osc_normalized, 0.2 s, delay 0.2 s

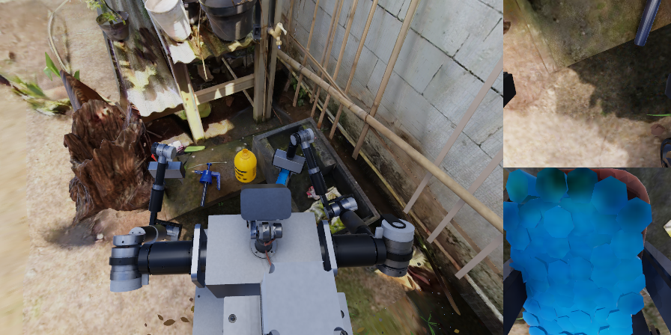R 502 -163 250, -1 4 -100, -39 -92 -3, 48. L 470 411 260, 0 0 -100, -4 -100 0, 82. Camera -198 40 1450, 53 -2 -85, -4 -100 0

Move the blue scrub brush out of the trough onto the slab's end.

[-0.088, 0.091, 0.003, 0.011, 0.025, -0.223, 0.88, 0.000, 0.000, 0.000, 0.000, 0.000, 0.000, -1.00]
